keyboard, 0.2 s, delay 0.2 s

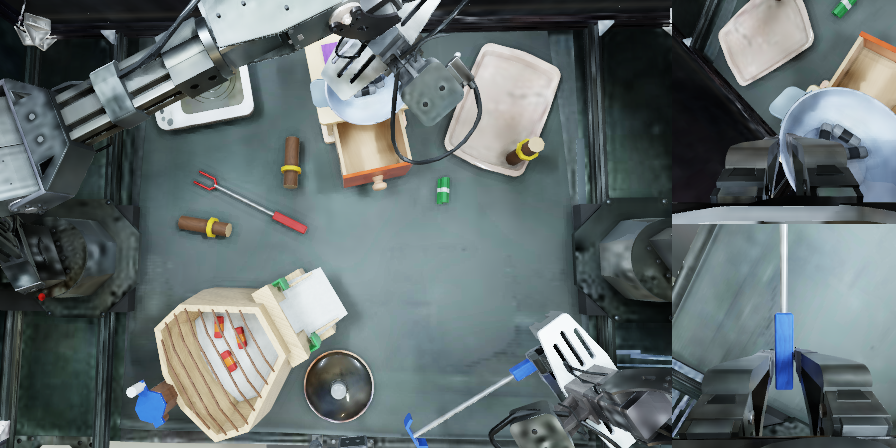R 254 550 -138, -16 98 -8, -52 -1 86, 14. L 65 478 265, 37 90 23, -68 43 -59, 2. Camera 702, -3 100 9, 100 3 0

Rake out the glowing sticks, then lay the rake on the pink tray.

R> x14 L> d3 f2 s11 i8 j2 x2
